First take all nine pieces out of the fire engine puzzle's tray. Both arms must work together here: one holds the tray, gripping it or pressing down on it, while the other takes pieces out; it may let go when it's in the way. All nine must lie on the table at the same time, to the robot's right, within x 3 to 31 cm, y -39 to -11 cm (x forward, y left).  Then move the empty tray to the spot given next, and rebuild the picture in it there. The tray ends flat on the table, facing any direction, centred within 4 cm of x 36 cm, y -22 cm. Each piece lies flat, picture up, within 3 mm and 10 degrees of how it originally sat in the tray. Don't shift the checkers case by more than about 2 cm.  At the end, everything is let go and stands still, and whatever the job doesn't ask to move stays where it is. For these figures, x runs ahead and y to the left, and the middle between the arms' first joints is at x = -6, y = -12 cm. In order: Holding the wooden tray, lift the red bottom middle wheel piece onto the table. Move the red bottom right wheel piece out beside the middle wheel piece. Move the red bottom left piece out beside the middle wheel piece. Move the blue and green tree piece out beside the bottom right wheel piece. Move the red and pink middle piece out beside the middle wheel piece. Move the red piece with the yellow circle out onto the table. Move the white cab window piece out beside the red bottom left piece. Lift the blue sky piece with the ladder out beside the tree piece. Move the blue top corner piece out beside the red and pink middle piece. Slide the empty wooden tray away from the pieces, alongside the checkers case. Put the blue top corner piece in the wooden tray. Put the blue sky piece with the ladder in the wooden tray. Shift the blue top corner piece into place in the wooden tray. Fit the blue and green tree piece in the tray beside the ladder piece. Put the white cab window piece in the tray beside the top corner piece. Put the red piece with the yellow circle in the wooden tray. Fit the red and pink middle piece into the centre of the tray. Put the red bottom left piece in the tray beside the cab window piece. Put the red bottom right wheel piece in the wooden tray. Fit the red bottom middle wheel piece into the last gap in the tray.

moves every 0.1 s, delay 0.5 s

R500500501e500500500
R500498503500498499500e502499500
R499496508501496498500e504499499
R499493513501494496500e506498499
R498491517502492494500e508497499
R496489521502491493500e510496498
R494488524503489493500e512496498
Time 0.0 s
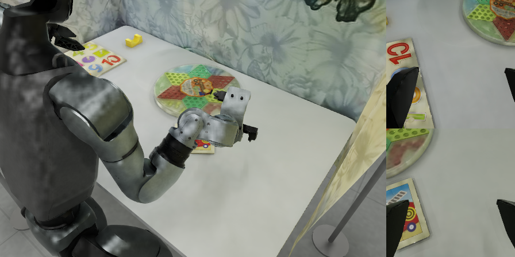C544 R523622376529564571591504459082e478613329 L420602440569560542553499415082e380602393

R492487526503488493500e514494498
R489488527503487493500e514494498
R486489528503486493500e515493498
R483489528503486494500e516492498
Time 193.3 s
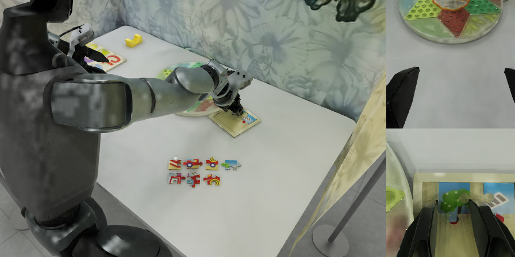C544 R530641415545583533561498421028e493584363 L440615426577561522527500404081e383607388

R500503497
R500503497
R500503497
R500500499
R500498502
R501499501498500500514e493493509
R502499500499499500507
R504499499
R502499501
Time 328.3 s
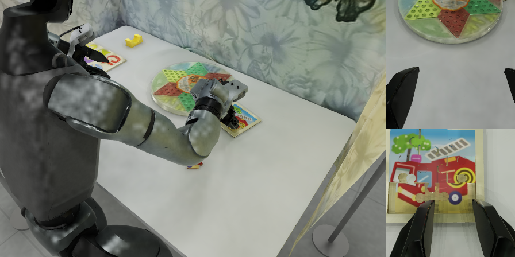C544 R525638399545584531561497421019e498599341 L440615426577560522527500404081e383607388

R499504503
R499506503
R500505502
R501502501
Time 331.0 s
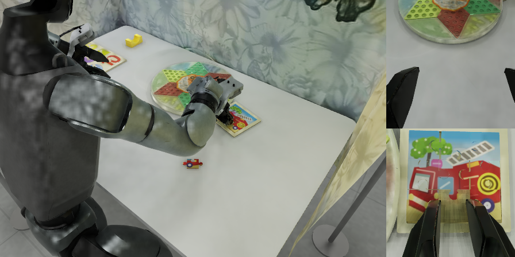C544 R523641404545584531560497420022e496598346 L440615426577560522527500404081e383607388

R499502498
R499502498
R500501499
R500501499
hold
R499501499500500500491
R499501499500500500491
R500501499500500500494
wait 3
R500498499
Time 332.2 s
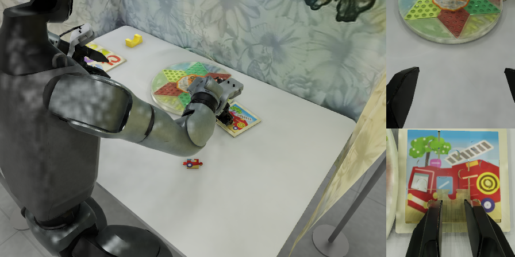C544 R523641404545584531560497420015e496598346 L440615426577560522527500404081e383607388

R500494498
R498489497
R497486497
R494484492501500501530
R491484487501500501530
R487489482501492501517
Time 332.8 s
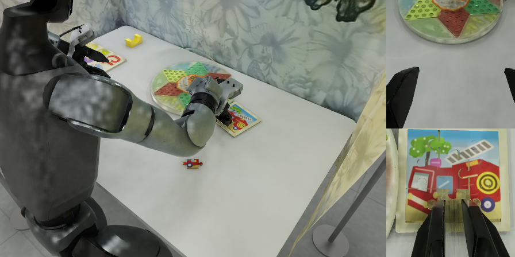C544 R523641404546584530560496420014e497599345 L440615426577560522527500404081e383607388

R485493480501485500500
R483497478501480500500
R480497479502478501500
R480498478502478501500
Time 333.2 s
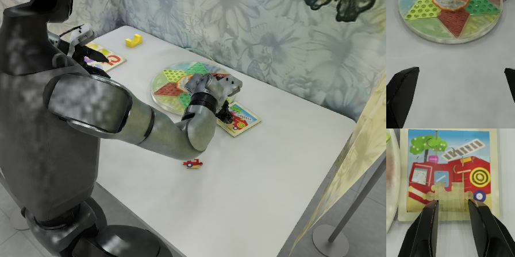C544 R521637400545584529560496420041e497599341 L440615426577560522527500404081e383607388

R480498479502479501500
R480498479502479501500
R483498478502479499500
R484499476501479499500
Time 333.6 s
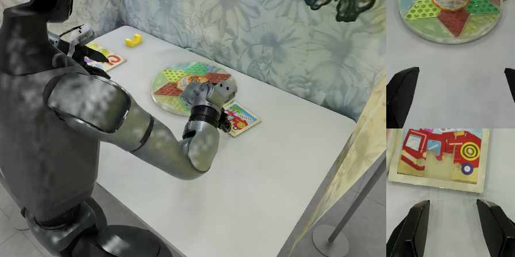C544 R516637391539584537574495433043e499600331 L440615426577560522527500404081e383607388

R485499477501480499500
R485499477502480499500
R486499479502481499500
R492497488502487499500
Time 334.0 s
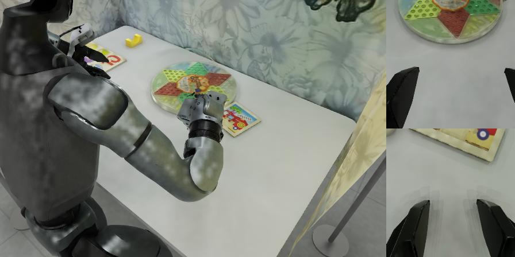C544 R509637382525585547589498455043e500597319 L440615426577560522527500404081e383607388

R492498490502489499500
R492500487501489499500
R493501485501489499500
R495500490501491499500
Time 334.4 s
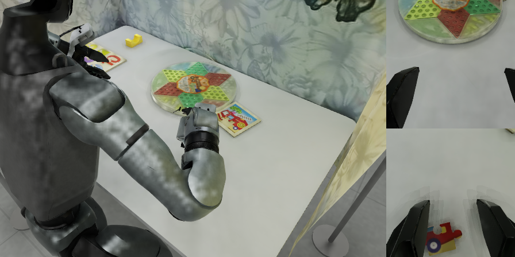C544 R503638372513585551598499478043e500592308 L440615426577560522527500404081e383607388

R497502493501495499500
R498504494
R499506493
R499507493
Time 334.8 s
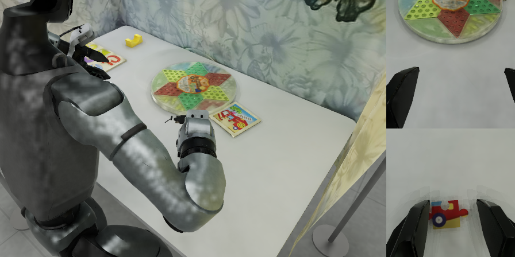C544 R500638367505584554600499492043e499587303 L440615426577560522527500404081e383607388

R498507493
R499507493
R499505495
R500503497
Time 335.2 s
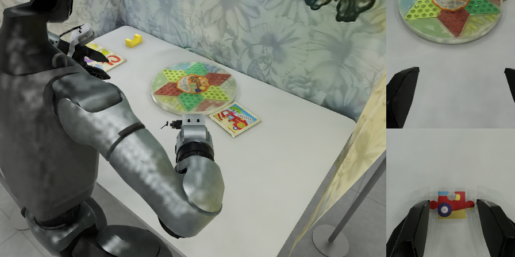C544 R498639365503583555600499496043e499585300 L440615426577560522527500404081e383607388

R501503497
R501502497
R502502497
R501502497
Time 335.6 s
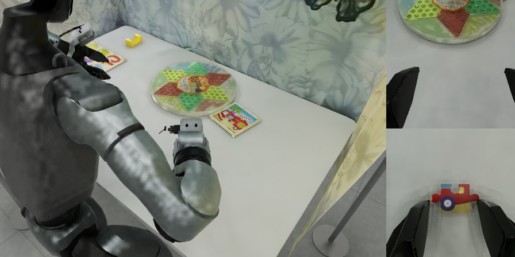C544 R497640364503583555600498497043e498585299 L440615426577560522527500404081e383607388

R501502497
R501502497
R501502497
R501502497
R502501498
R502501499
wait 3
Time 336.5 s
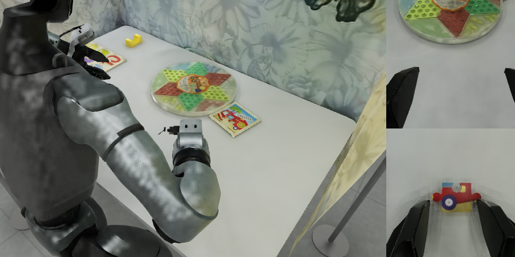C544 R497641364503583555600498497043e498585299 L440615426577560522527500404081e383607388

hold
R501502500500501500500
R501505500
R501506499
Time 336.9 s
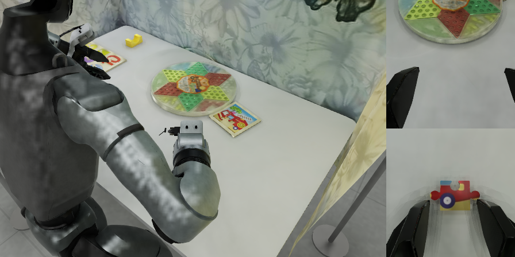C544 R498641363504584555600498496043e497585299 L440615426577560522527500404081e383607388

R500506497
R499504497
R498503497
R498503496498501501480
R498503496498501501480
R498504496498501501490
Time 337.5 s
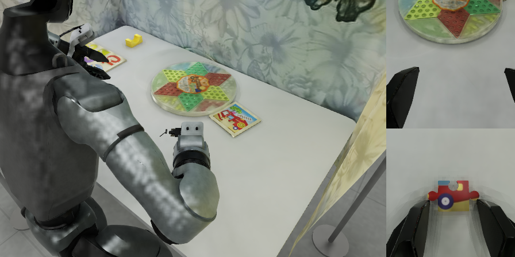C544 R498642364505583556600498495043e497586299 L440615426577560522527500404081e383607388

R498503496
R498503496
R498503496
R498504496498500501506
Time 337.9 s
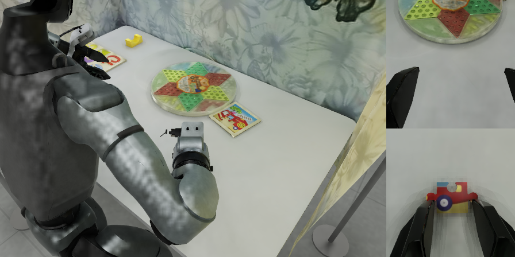C544 R498642364505583556600497495028e497586299 L440615426577560522527500404081e383607388

R498504496
R498501497
R498498498
R498493498
R498488498
R504484507500505500500
R507485514500509501500
R511491521499514502500
R513497523499518502500
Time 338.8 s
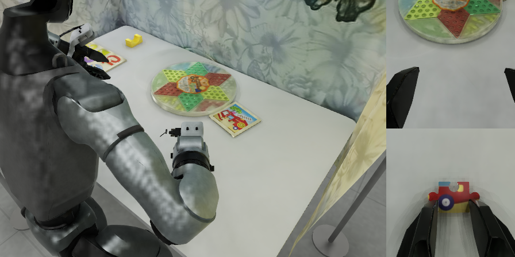C544 R498642363505584555600497495028e497586299 L440615426577560522527500404081e383607388

R515501523498520502500
R516502522498520502500
R517502523498520501500
R516502523498520501500
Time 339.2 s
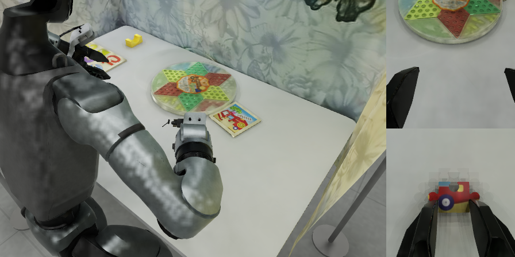C544 R501636369511583555599497486028e499588303 L440615426577560522527500404081e383607388

R515502524498520502500
R516502524498520502500
R517501525498520501500
R517501526499520501500
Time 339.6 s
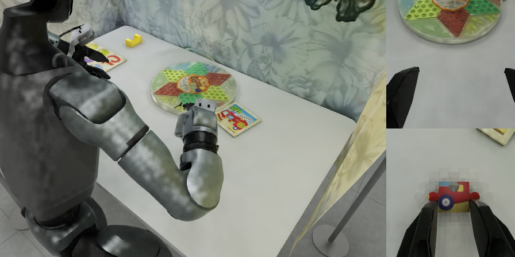C544 R507636379524582551592497462028e499596314 L440615426577560522527500404081e383607388

R510501517499513501500
R509500515499511501500
R511498516500511499500
R510497519501511499500
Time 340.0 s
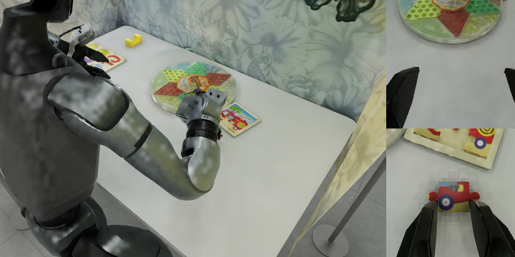C544 R513637389535583543580497440028e498601326 L440615426577560522527500404081e383607388

R508497512500508499500
R506499511500504499500
R505500511501502499500
R505500512501502499500
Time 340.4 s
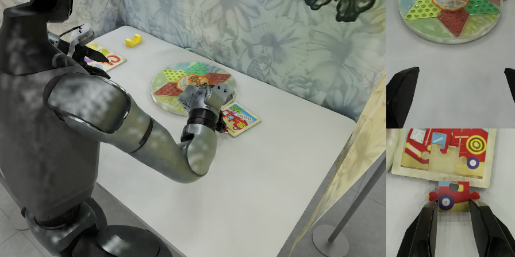C544 R516637395540585535569498427028e497602334 L440615426577560522527500404081e383607388

R504499512
R503499512501501499500
R503499511
R503499511501501498500
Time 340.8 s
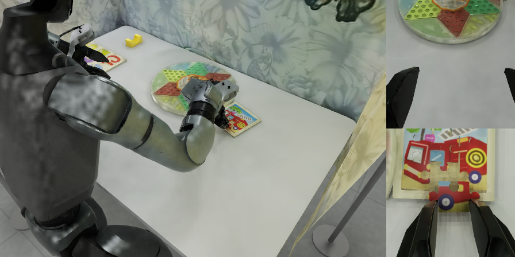C544 R519639398543585531562497422028e496601340 L440615426577560522527500404081e383607388

R502497509
R500496507
R499496506
R498496506
